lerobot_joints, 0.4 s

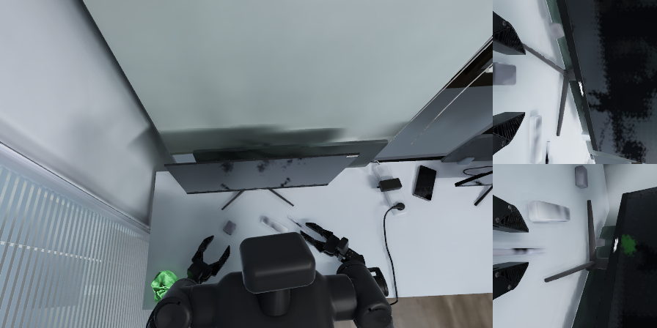R joints 40 -21 -9 -94 -12 -26 48, 264 -214 31, 63 71 -30, 75 -66 0, 38. L joints 67 28 1 -125 7 -21 -13, 207 156 126, 80 -53 -27, -55 -83 0, 72. Camera 33 53 1251, 42 -1 -91, -5 -100 -1
{"right_j1.pos": 40.0, "right_j2.pos": -21.2, "right_j3.pos": -8.7, "right_j4.pos": -94.3, "right_j5.pos": -11.5, "right_j6.pos": -26.3, "right_j7.pos": 48.0, "right_grip.pos": 35, "left_j1.pos": 66.9, "left_j2.pos": 27.8, "left_j3.pos": 1.3, "left_j4.pos": -125.4, "left_j5.pos": 7.1, "left_j6.pos": -21.5, "left_j7.pos": -13.0, "left_grip.pos": 67}

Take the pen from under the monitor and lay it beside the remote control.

{"right_j1.pos": 58.3, "right_j2.pos": -23.6, "right_j3.pos": -19.1, "right_j4.pos": -112.3, "right_j5.pos": -18.7, "right_j6.pos": -23.7, "right_j7.pos": 49.2, "right_grip.pos": 36, "left_j1.pos": 66.9, "left_j2.pos": 27.8, "left_j3.pos": 1.3, "left_j4.pos": -125.4, "left_j5.pos": 7.1, "left_j6.pos": -21.5, "left_j7.pos": -13.0, "left_grip.pos": 68}
